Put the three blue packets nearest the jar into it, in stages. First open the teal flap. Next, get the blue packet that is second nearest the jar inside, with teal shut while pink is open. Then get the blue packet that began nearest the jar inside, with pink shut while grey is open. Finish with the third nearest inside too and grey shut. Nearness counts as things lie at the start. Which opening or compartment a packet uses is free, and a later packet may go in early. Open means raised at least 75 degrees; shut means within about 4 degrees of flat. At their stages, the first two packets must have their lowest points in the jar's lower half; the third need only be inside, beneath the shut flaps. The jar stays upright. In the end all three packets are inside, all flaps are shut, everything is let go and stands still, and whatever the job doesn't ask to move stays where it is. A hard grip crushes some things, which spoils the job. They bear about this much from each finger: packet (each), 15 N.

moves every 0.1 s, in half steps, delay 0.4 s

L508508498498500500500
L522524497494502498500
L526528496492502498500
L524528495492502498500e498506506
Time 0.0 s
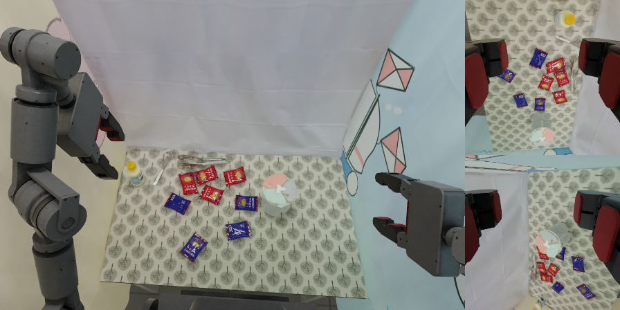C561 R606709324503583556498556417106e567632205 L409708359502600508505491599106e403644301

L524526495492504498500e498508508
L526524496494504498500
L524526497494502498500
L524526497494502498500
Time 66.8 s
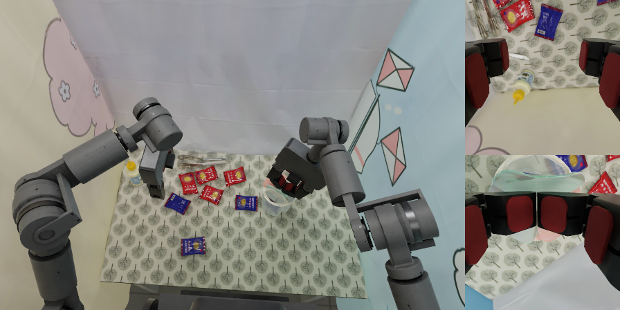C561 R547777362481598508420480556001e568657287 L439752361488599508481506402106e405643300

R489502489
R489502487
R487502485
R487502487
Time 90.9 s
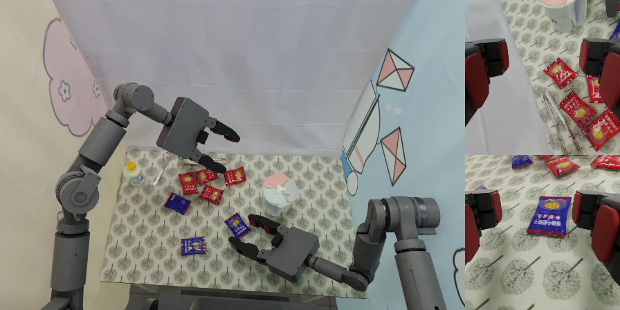C561 R511803328427548549563518576106e594690307 L496755388562579504457538418106e403677319

R502506500512506505500 L524504507501502486500
R502506500512508503500 L524504507501502486500
R502504500512508503500 L527504508503502486500
R502504500512508503500 L527504508503500484500e490520503
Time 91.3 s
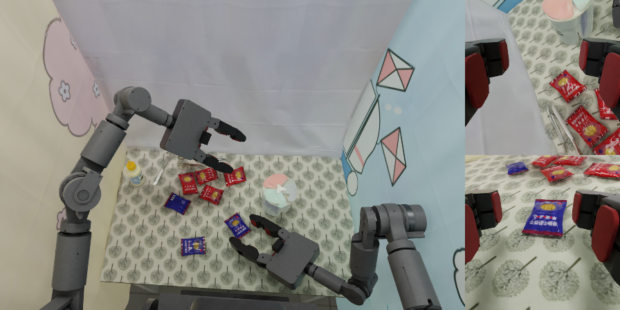C561 R512804329428540557566513574106e594705307 L502755389570571503459543419106e403682320

R500506500514508503500 L527502508503500484500
R500504498512508503500 L524500507501500486500
R500504500510508503500 L522502507503502486500
R500504500510508503500 L526502506505502486500
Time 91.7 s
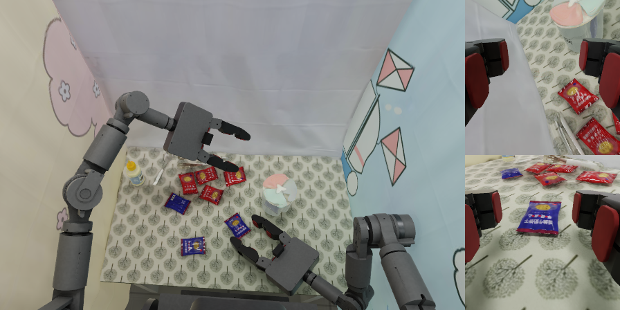C561 R513805329431533564570507571106e594719304 L507756390577564503463548421106e402688321

R500504500510508503500 L528504504505500486500
R500504500510508503500 L526502506503500484500
R500502498508504502500 L516502507501500488500e514526499
L516502505505500490500
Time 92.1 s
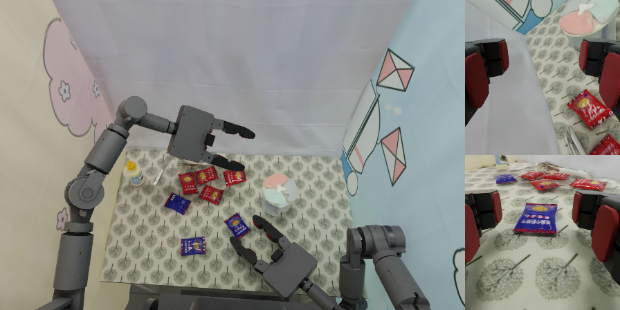C561 R513806329434525571574503568106e593731300 L512757392583555504468554422106e400693322

L526500502507502488500
L528500504507500486500e508538498
L524504505505500488500
L520502507507500488500e514532497
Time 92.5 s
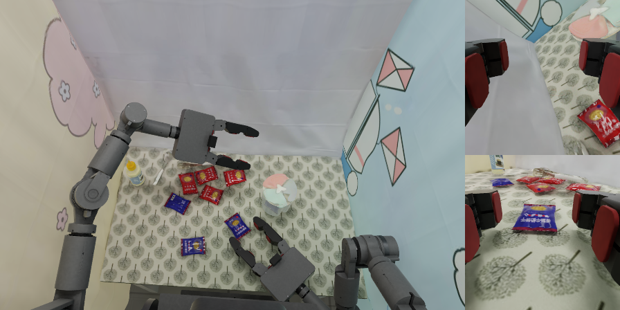C561 R513807329437520575576500565106e591739295 L517758394589546505473559424106e400700322

L526502504509500487500
L528498504509500487500
L518500503505500492500
L516502499506500494500
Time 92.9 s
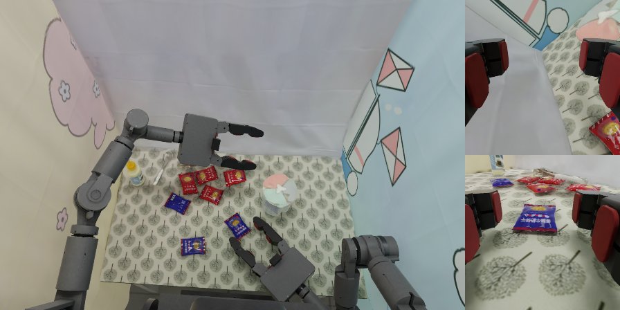C561 R513807329437520575576500565106e591739295 L522757395593537507479566428106e401705322

L520502501510500493500
L520500503510500493500
L516500503508500496500
L514500501508500498500e500494500
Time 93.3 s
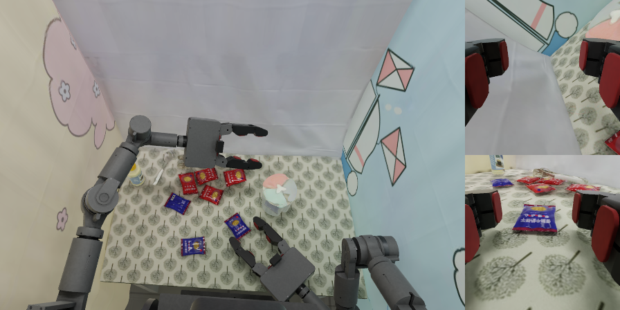C561 R513807329437520575576500565106e591739295 L527758396595530509484571432106e403711321

L514500501508498500500
L516496501506498498500
L510498503506500500500e502498500
L508500503506500500500
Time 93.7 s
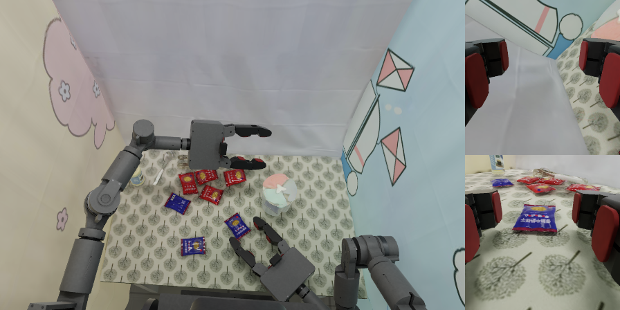C561 R513807329437520575576500565106e591739295 L530758396596525510487576437106e404713320

L510500499506500502500
L510500499506498504500
L508500502506498504500
L506496504506500502500
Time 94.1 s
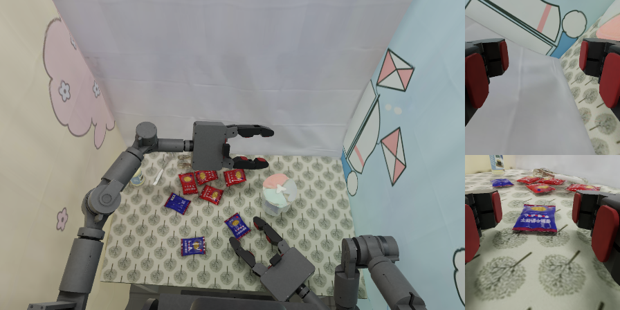C561 R513807329437520575576500565106e591739295 L533758397596524512488579440106e403712321

L506500502504500502500
L506502500504500504500
L504500500
L504498502504498506500
